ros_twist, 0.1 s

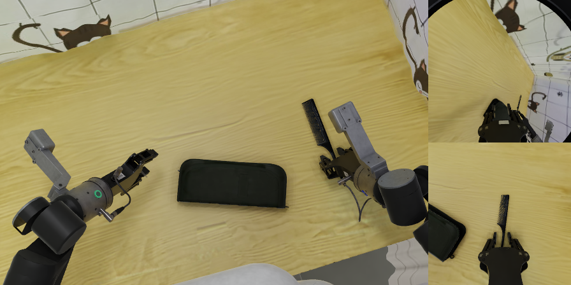R 292 -303 14, 50 7 -86, 14 -99 -1, 31. L 366 65 101, 37 -59 -72, 37 -62 69, 37. Camera 110 9 1078, 26 -8 -96, -29 -96 0

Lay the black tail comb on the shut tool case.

right_twist: {linear: {x: 0.010, y: 0.001, z: 0.019}, angular: {x: 0.00, y: 0.00, z: 0.00}}
right_gripper: {position: 0.033}
left_twist: {linear: {x: 0.000, y: 0.000, z: 0.000}, angular: {x: 0.00, y: 0.00, z: 0.00}}
left_gripper: {position: 0.038}
